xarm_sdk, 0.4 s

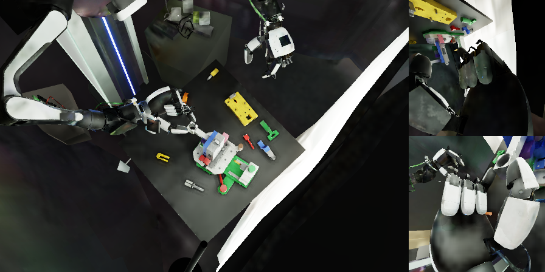R 412 -64 160, 83 17 -53, 20 -98 0, 22, tips 37 97 69, 39 48 74, 22 74 5, 36 74 -9, 47 74 -25. L 425 243 144, 0 -92 -39, 99 5 -11, 54, tips 43 -112 77, 42 -32 80, 28 -73 16, 41 -70 3, 56 -67 -11. Camera 691 -271 1244, -19 19 -96, 70 71 0
right.set_servo_cartesian([412.1, -64.0, 160.4, 179.9, -58.2, 11.4])
right.set_gripper_position(198)
right.move_thumb(37.1, 97.1, 68.5)
right.move_index(39.3, 48.5, 74.1)
right.move_middle(21.7, 74.2, 4.8)
right.move_ring(36.2, 73.7, -9.3)
right.move_little(47.1, 74.0, -25.0)
left.set_servo_cartesian([424.8, 242.5, 144.2, -164.0, 65.9, 107.8])
left.set_gripper_position(485)
left.move_thumb(43.0, -112.5, 76.9)
left.move_index(41.7, -32.1, 80.1)
left.move_middle(27.9, -72.7, 16.4)
left.move_ring(41.3, -70.2, 2.7)
left.move_little(55.8, -67.4, -11.5)

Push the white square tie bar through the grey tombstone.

right.set_servo_cartesian([425.4, -60.9, 160.5, 179.9, -58.3, 11.5])
right.set_gripper_position(0)
right.move_thumb(37.1, 97.0, 68.5)
right.move_index(39.3, 48.3, 74.1)
left.set_servo_cartesian([424.7, 242.8, 144.0, -163.9, 65.9, 107.8])
left.set_gripper_position(535)
left.move_thumb(43.1, -111.9, 76.8)
left.move_index(41.8, -32.6, 80.0)
